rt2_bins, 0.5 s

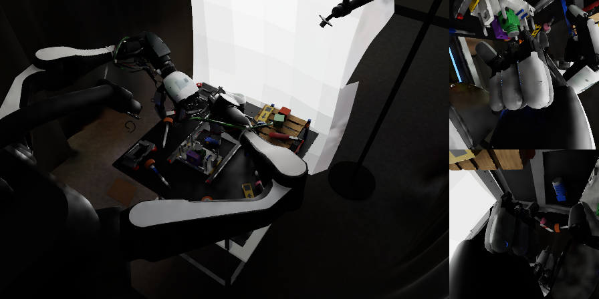R 474 -19 91, -20 47 -86, -97 -22 11, 50, tips 35 108 72, 37 33 78, 23 74 6, 39 72 -7, 54 70 -19. L 409 132 113, -77 5 -63, -1 -100 -7, 30, tips 36 -102 74, 36 -46 77, 19 -74 13, 34 -73 -1, 49 -73 -14. Camera -164 -429 899, 55 34 -77, 53 -85 0

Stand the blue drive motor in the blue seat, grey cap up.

0 128 127 106 128 128 128 130 128 128 128 128 128 128 128 128 128 128 128 128 128 128 128 128 128 128 128 128 128 158 128 128 128 128 128 128 128 128 128 128 128 128 128 128 128
